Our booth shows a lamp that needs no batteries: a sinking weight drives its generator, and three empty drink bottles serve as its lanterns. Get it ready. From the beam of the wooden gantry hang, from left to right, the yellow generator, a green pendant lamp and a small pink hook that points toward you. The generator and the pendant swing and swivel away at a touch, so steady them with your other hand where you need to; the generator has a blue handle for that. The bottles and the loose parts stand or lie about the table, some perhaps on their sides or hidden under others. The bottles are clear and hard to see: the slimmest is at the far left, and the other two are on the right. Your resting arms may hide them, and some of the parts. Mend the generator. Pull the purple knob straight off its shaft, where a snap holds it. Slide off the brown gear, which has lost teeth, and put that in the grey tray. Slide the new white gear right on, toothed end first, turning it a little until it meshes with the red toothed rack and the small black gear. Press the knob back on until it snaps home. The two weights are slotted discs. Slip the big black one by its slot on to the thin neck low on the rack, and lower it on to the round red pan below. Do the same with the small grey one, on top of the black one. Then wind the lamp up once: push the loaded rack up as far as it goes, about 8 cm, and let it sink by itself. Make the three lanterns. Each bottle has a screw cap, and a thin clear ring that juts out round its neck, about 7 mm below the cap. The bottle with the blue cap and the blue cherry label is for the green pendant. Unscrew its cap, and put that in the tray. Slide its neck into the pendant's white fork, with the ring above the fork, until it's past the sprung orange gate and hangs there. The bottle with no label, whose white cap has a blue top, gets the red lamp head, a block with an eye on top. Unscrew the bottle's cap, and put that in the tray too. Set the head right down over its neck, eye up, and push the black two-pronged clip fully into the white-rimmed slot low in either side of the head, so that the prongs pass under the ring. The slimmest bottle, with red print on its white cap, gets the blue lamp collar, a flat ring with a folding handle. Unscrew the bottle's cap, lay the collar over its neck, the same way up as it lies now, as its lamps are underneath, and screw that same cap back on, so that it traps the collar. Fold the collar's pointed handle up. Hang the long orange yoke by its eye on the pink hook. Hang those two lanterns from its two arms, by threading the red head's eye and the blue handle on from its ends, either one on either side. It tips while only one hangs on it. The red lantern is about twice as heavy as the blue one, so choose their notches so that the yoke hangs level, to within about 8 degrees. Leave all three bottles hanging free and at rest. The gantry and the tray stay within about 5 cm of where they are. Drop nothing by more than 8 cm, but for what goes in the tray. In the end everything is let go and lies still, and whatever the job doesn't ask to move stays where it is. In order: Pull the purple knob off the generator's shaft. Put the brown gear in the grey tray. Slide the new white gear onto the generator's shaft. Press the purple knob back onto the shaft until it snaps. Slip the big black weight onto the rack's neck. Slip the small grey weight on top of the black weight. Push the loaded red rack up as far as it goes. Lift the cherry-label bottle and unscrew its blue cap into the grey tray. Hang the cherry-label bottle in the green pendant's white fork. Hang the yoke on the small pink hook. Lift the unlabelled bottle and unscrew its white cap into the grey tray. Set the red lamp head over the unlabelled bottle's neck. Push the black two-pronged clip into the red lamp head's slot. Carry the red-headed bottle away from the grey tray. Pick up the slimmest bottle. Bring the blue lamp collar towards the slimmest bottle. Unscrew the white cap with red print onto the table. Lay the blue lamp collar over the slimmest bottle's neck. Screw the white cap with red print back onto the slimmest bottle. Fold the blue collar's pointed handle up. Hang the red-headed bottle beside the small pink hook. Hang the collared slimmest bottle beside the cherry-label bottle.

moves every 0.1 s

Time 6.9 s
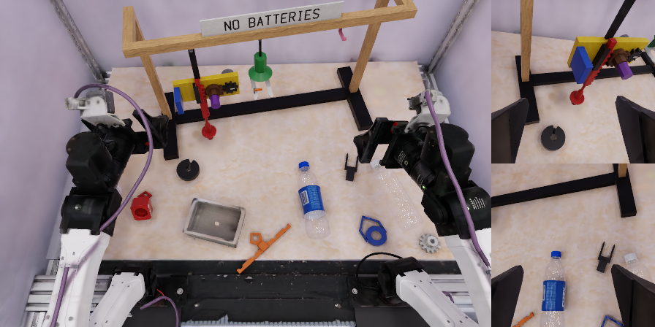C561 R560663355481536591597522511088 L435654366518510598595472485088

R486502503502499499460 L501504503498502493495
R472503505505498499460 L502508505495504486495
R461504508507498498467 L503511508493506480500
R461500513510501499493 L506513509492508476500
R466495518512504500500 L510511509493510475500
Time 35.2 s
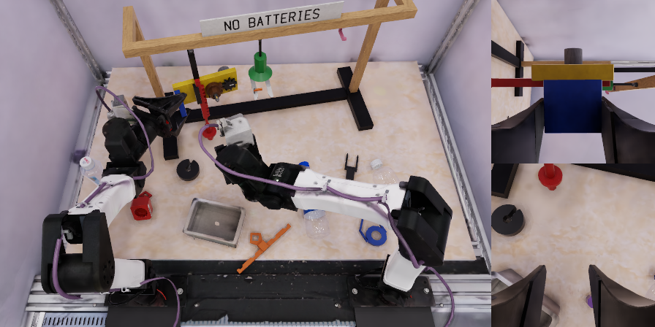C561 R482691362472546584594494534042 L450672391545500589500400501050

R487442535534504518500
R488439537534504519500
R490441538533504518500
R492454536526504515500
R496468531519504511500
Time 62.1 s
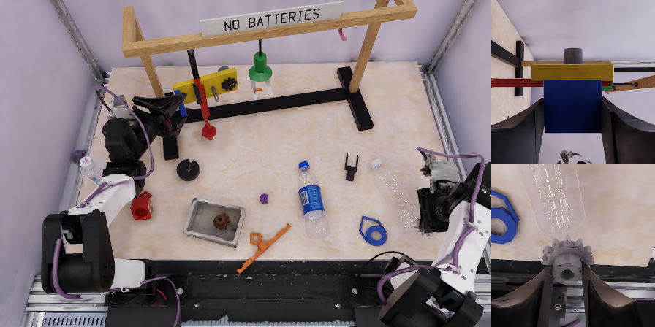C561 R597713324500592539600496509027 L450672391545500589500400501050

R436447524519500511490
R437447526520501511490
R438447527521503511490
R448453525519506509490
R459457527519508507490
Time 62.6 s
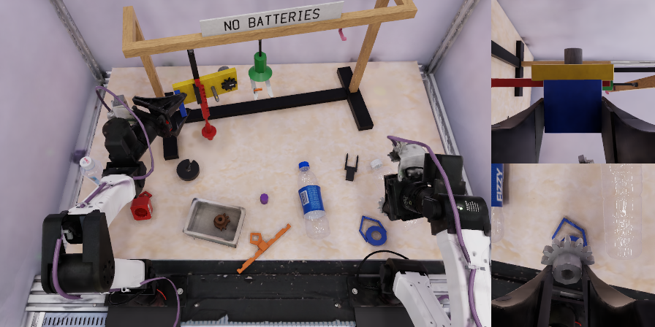C561 R573699330487583555598502520027 L450672391545500589500400501050

R467459529520511506490
R480465528517511505490
R479463529519510505490
R476460531521510505490
R468457533522507505490
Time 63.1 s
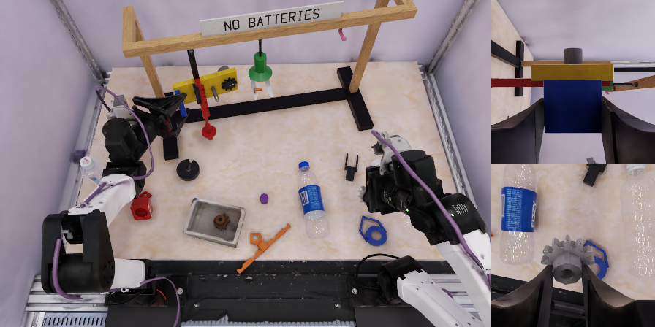C561 R559693335484574566598504520027 L450672391545500589500400501050

R473460530520506505490
R475460533520508506490
R473460534521508507490
R465457534523506508490
R471459530521506508490
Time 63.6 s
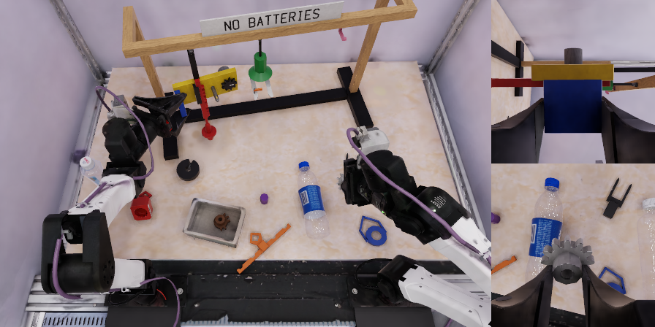C561 R548688341482565574598502521027 L450672391545500589500400501050

R470458531522507508490
R468457532523506509490
R461457533524505509490
R470459529521505509490
R469461529520505510490
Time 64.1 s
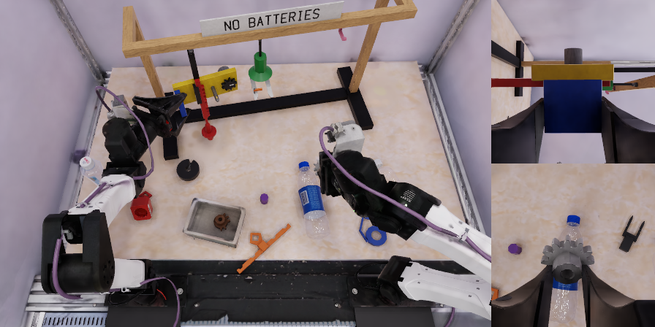C561 R535684348480552583597501523027 L450672391545500589500400501050

R468461529521505510490
R460461530522503510490
R468466525519503508490
R468468525520503507490
R467469525521503507490
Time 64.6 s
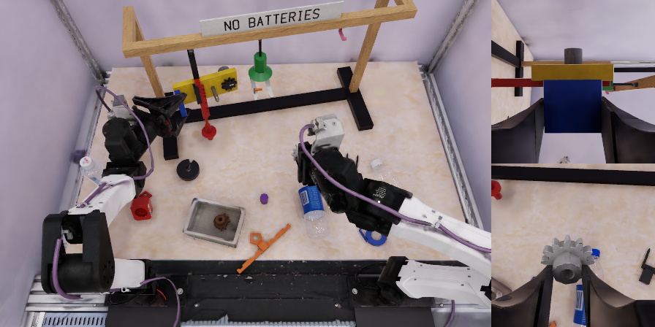C561 R521678355477535591597503524027 L450672391545500589500400501050

R461471527522502507490
R469475522518502506490
R469474523519502507490
R468471523521502508490
R461473524522502508490
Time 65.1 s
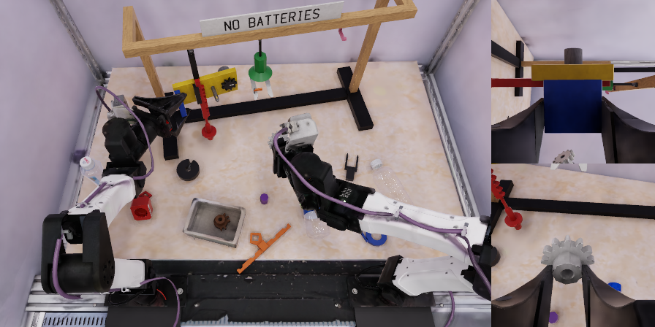C561 R507677363474518595597502526027 L450672391545500589500400501050

R469477519518502507490
R469475519519501508490
R469472520520501509490
R462474522522501509490
R469476517518501508490
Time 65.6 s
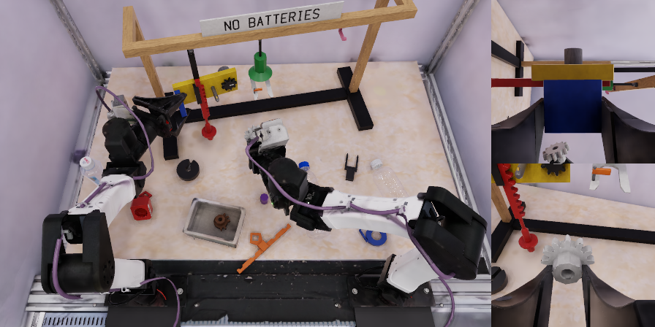C561 R493682369472504596596498528027 L450672391545500589500400501050

R468469517520501510490
R468458518521500513490
R465456519522500513490
R468464516519500511490
R479466510515500509490
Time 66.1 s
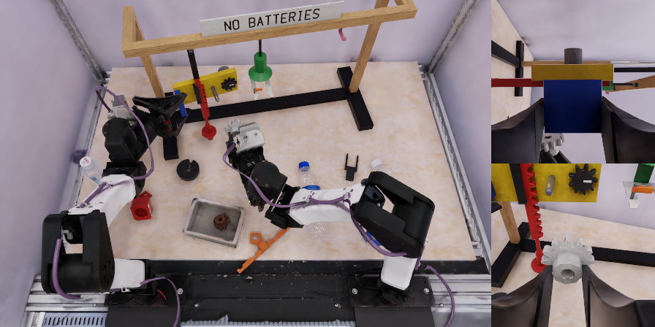C561 R482682375472489595596497528027 L450672391545500589500400501050

R485463511513499509490
R489462512511499508490
R489465514510499507490
R490471514508499505490
R492476514507499504490
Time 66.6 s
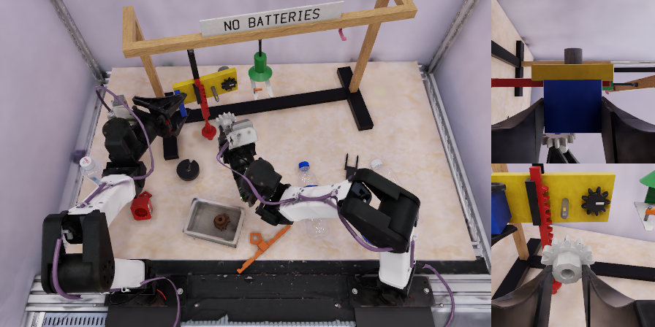C561 R477678377471482594596499529027 L450672391545500589500400501050

R494477515507500504490
R495477516507500503490
R494478516507500503490
R495477513506500503490
R497477511506500503490
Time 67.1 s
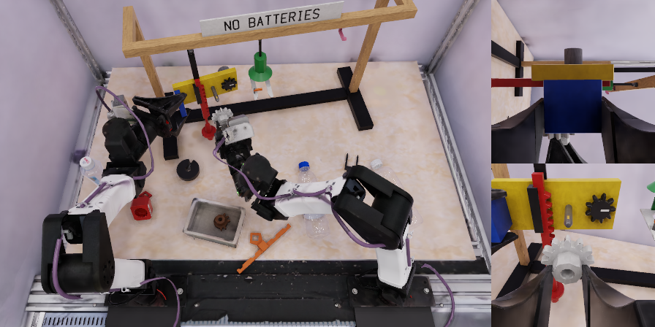C561 R475677380471480594595499530027 L450672391545500589500400501050

R499478509506500503490
R500480508505500503490
R500480508505500503490
R500480508505500503490
R500482507505501503490
